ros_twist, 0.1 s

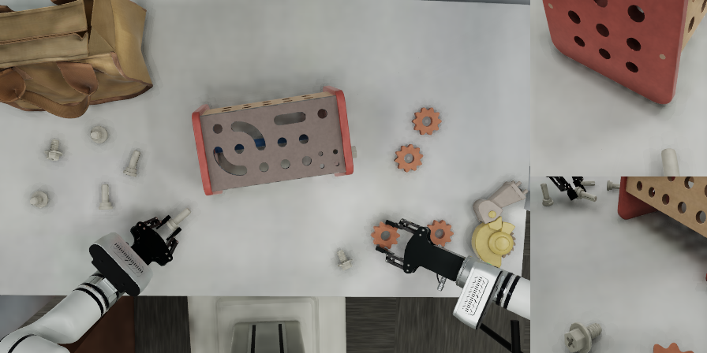R 265 -232 42, 25 74 -63, 95 -32 0, 48. L 285 189 42, 32 -38 -87, -77 -64 -1, 25. Camera 489 4 858, -13 0 -99, 0 -100 0

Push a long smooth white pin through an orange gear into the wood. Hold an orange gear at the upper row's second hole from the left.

right_twist: {linear: {x: 0.030, y: 0.113, z: 0.031}, angular: {x: -0.15, y: -0.63, z: 0.29}}
right_gripper: {position: 0.038}
left_twist: {linear: {x: 0.003, y: -0.064, z: 0.032}, angular: {x: -0.54, y: 0.27, z: 0.40}}
left_gripper: {position: 0.013}
